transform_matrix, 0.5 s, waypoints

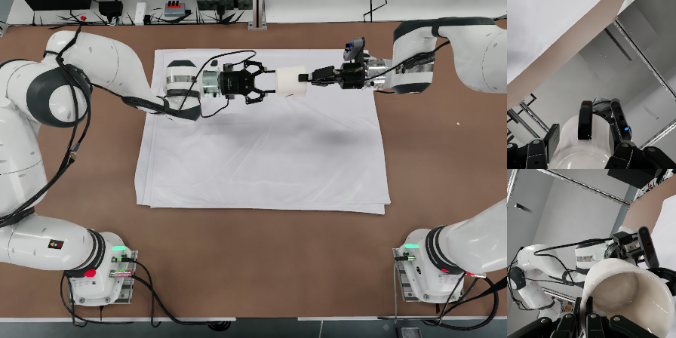R 472 -117 296, 0 100 -6, 38 -5 -92, 8. L 525 -38 214, 2 -100 2, 74 3 67, 58. Camera -98 23 1035, 36 1 -93, -1 -100 -1
right matrix: 0.926 0.378 -0.001 0.472 0.023 -0.053 0.998 -0.117 0.377 -0.924 -0.058 0.296; gripper: 0.008
left matrix: 0.669 0.743 0.017 0.525 -0.004 0.027 -1.000 -0.038 -0.743 0.669 0.021 0.214; gripper: 0.058

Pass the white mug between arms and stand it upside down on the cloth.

right gripper: 0.000
left matrix: 0.675 0.738 0.023 0.531 0.011 0.021 -1.000 -0.095 -0.738 0.675 0.006 0.210
